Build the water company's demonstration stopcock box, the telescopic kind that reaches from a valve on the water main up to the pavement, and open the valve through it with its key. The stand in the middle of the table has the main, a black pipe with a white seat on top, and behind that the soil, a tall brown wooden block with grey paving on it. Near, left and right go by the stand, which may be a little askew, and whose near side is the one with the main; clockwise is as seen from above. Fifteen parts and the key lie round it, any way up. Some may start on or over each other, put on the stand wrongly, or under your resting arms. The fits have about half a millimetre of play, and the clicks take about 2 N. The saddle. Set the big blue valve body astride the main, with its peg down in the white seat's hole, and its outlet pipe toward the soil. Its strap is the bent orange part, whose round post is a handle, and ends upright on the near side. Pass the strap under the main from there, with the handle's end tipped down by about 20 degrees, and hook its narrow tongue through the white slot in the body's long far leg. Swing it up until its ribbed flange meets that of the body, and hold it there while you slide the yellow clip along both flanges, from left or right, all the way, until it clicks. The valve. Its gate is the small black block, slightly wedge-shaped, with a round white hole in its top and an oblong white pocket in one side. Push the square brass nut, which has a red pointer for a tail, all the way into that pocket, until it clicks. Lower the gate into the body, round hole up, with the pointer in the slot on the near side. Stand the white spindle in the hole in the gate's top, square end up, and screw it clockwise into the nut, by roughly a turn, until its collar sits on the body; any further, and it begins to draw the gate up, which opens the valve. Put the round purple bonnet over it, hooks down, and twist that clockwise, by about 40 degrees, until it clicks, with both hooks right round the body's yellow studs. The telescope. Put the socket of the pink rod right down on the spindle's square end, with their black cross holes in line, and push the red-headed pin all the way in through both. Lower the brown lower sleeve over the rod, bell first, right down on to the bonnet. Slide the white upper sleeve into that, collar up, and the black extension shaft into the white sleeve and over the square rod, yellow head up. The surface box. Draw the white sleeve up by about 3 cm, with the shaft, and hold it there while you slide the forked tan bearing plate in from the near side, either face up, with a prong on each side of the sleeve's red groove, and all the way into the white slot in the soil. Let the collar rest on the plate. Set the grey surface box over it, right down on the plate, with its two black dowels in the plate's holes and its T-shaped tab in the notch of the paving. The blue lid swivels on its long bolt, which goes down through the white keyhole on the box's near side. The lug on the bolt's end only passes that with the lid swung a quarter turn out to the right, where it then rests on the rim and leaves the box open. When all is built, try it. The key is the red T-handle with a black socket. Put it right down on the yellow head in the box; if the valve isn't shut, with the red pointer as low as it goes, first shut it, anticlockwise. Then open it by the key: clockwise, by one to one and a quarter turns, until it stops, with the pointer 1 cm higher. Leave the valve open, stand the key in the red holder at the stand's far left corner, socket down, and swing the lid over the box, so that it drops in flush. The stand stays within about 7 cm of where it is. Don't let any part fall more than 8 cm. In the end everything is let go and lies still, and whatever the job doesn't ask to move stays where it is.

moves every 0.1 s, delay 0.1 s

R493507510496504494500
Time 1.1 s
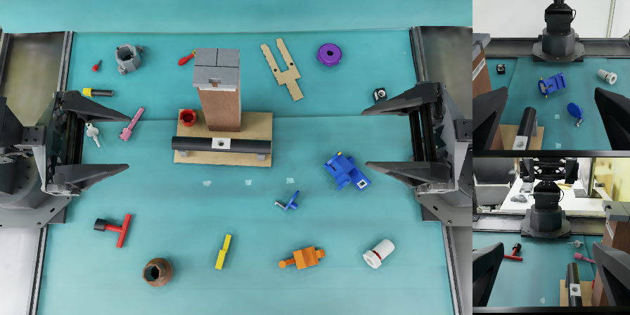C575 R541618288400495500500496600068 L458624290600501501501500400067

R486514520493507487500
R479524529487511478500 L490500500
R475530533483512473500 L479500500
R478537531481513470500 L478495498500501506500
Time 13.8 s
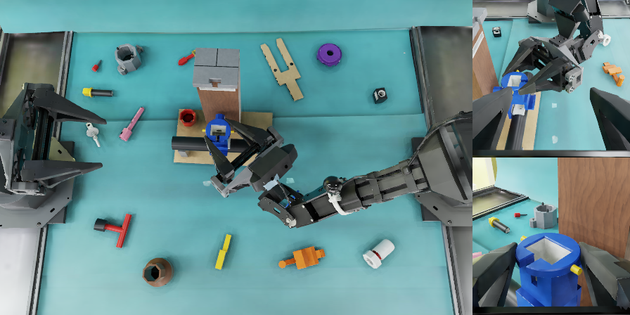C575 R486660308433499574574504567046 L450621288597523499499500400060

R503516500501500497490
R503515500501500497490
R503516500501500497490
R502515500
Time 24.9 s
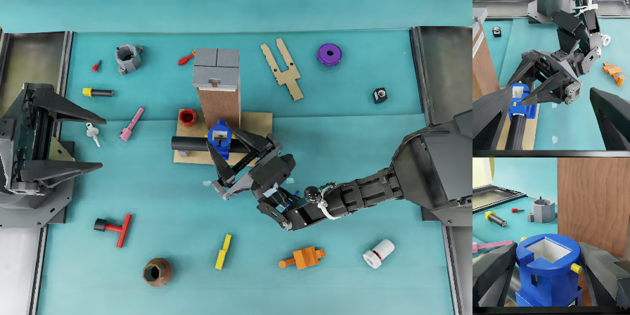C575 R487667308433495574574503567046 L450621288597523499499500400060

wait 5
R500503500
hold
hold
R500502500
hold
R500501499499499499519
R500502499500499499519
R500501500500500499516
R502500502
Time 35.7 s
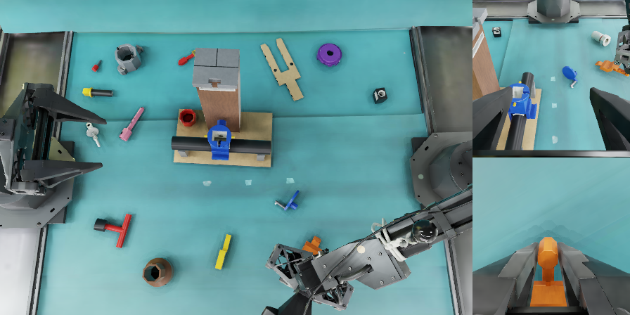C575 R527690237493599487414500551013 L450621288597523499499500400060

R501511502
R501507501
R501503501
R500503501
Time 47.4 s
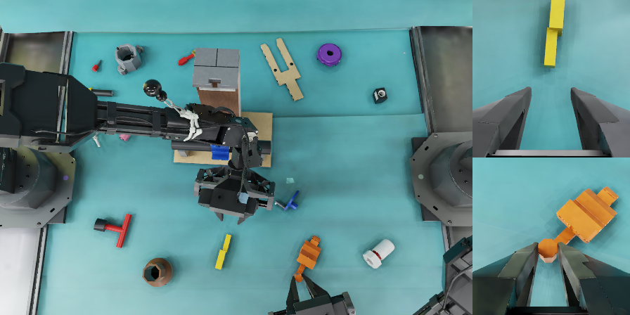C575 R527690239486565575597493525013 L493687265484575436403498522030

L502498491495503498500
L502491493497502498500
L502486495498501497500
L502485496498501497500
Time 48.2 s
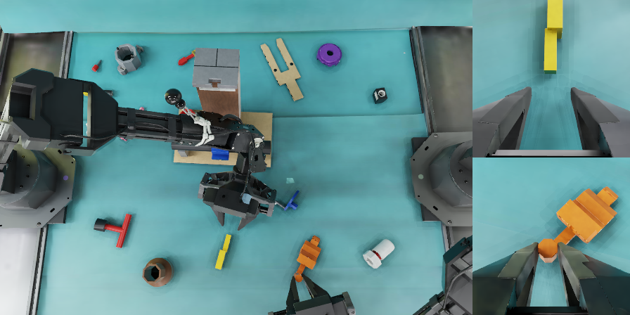C575 R527690239486565575597493525013 L493691263480571432404498526030

L501490499
L501494501
L501497500
hold
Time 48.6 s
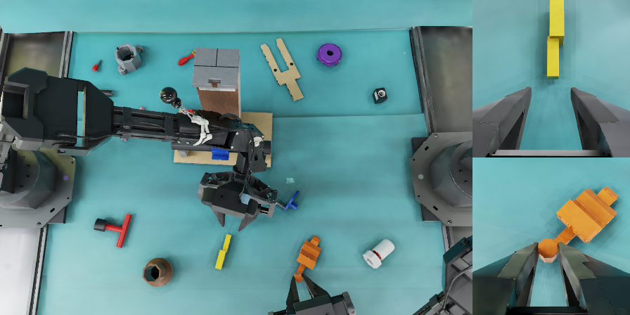C575 R527690239486565575597493525013 L493689262481571432404500527030

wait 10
L498501498
L497502496500499502500
L495503493
L493505492499499503500
L493505492499499504500
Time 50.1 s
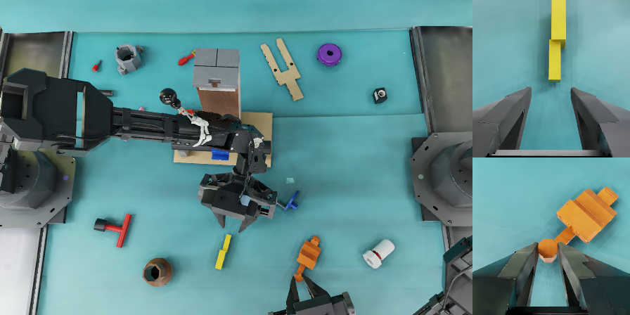C575 R527690239486565575597493525013 L493689261481571432404500527030

L493506493
L493509493500500502500
L494509494
L495509494
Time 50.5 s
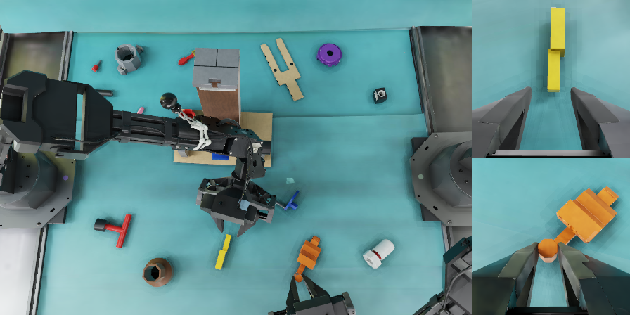C575 R527690239486565575597493525013 L492689259481570431404500526030

L493510494
L494509496
L494510495
L493511495
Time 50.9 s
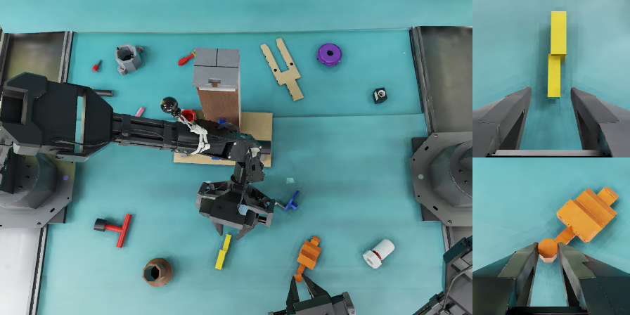C575 R527690239486565575597493525013 L492690258482571432403500526030

L494510495
L493511495
L493513494
L493512495
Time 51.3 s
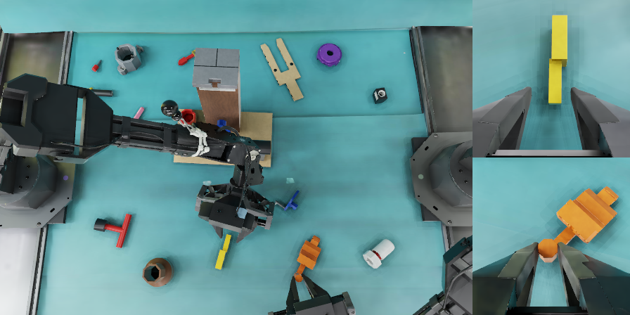C575 R527690239486565575597493525013 L492691256482571432403501526030

L493513497500500503500
L493513498500501503500
L494514500500500503500
L493515500500500504500
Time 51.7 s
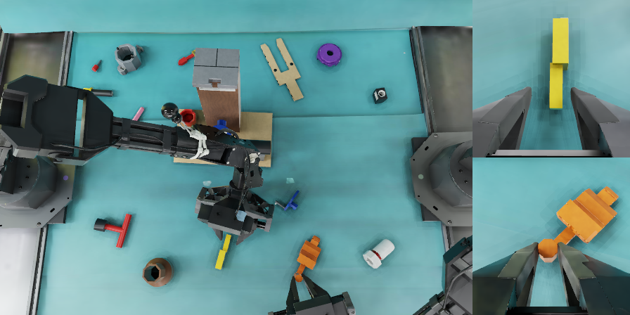C575 R527690239486565575597493525013 L492692255482571432404501526030

L493516499500500504500
L493517499500500504500
L493516499500500504500
L493516499499500504500
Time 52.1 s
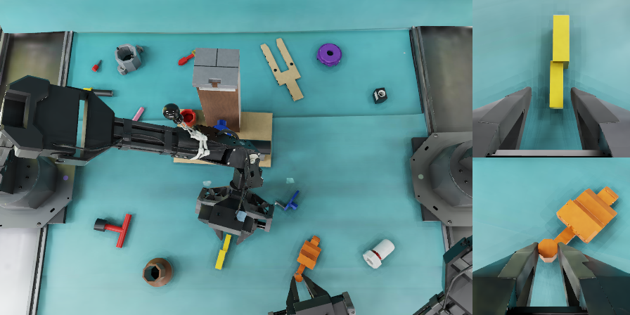C575 R527690239486565575597493525013 L492693255482571432403501526030

L493516499499501504500
L493516499500501503500
L495513500
L497511500
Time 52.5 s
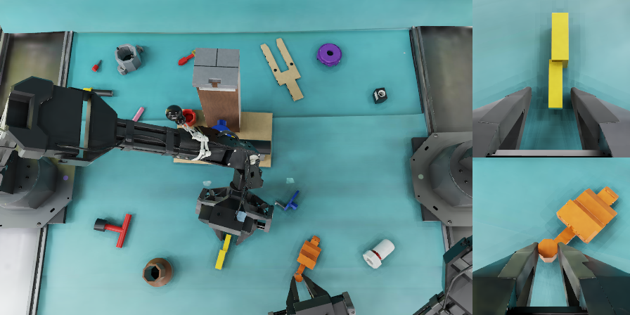C575 R527690239486565575597493525013 L492694255482570431404501527030

L496511499
L496511499
L496511499500500502470
L496510500500500502470
L496511500500500503484
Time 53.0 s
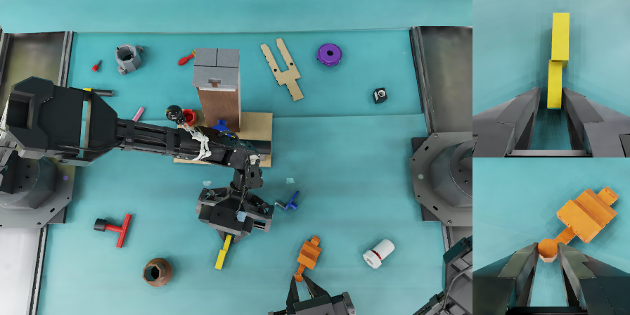C575 R527690239486565575597493525013 L492694255482570431404501527013

L495511500500500503492
L495510500500500503492
L500500500500500500492
hold
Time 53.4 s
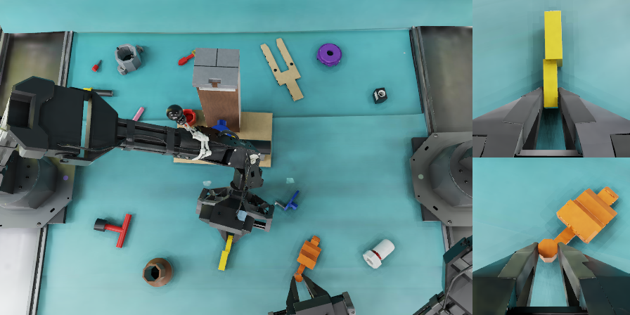C575 R527690239486565575597493525013 L492694255482570431403501526009

hold
hold
hold
L500501500
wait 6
L499489501502499501492
L498476501504497502492
L494471506516491506492
L492467511525486509492
L489470512530483510492
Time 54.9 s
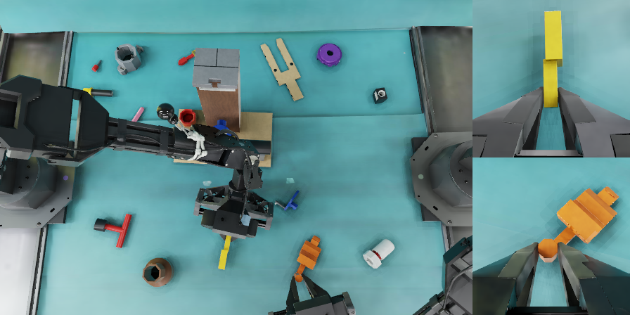C575 R527690239486565575597493525013 L491690257482577438402491518009

L488474513531483510492
L488478515532482510492
L488479517533482511492
L490479516533483510492
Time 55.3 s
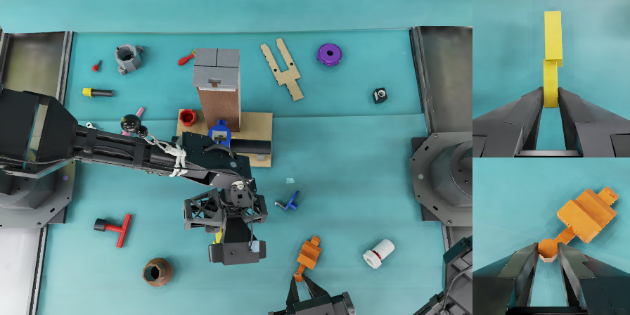C575 R527690239486565575597493525013 L486684261477592468405472487009

L492479516533483510492
L492482516533483510492
L491487517533482511492
L490494517533482512492
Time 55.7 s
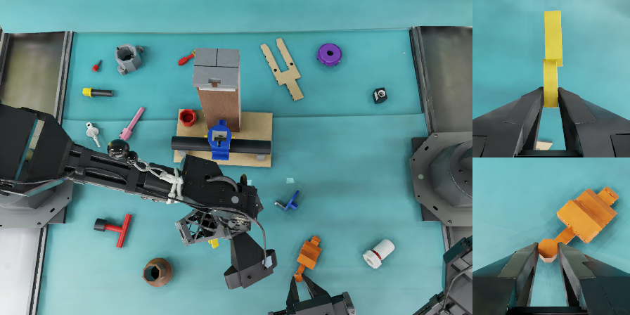C575 R527690239486565575597493525013 L482679266467594501416471454009

L490496517533481513492
L490497516533481512492
L490498515533482512492
L492499513527485510492
